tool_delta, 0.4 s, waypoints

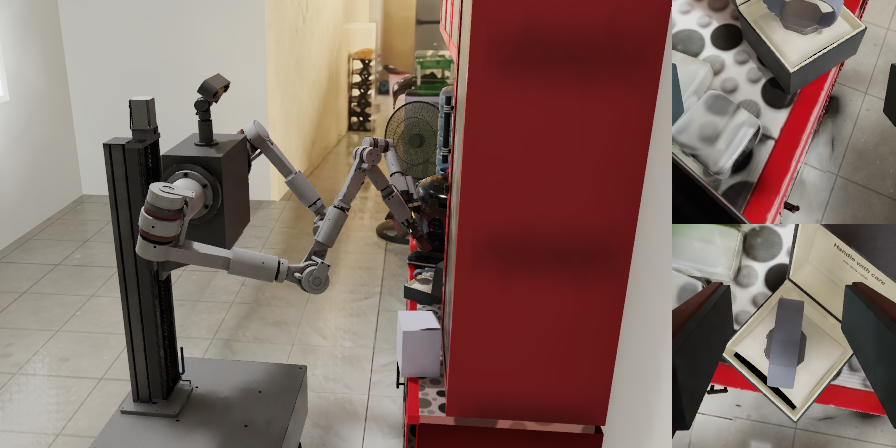R 248 721 1815, 57 82 4, 7 0 -100, 46. L 232 740 1940, 21 68 -70, -95 -1 -30, 77. Base. Head 0 35. Camera 884, 0 34 94, 100 0 0

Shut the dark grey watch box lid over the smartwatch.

R512513509500499500482 L500500500500500500502 E500500
